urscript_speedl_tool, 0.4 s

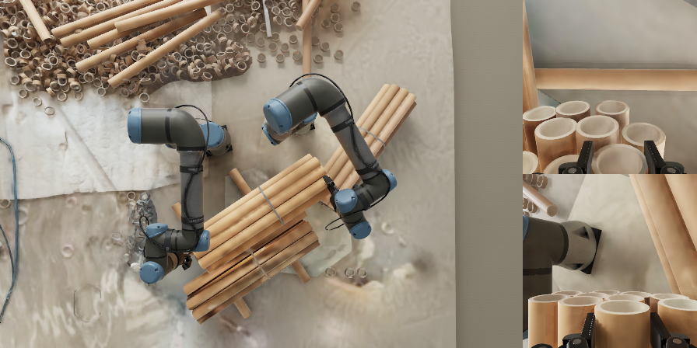R 303 1368 -8, -19 80 57, 46 58 -67, 46. L -312 1364 -297, 13 99 5, -56 4 83, 46. Camera 1624, 1 100 2, 100 -1 0

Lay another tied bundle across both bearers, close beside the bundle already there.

speedl(in_tool([-0.049, -0.002, 0.016, 0.00, 0.00, 0.00]), a=5) # right
rq_move(238) # right
speedl(in_tool([0.048, 0.015, 0.010, 0.00, 0.00, 0.00]), a=5) # left
rq_move(238) # left
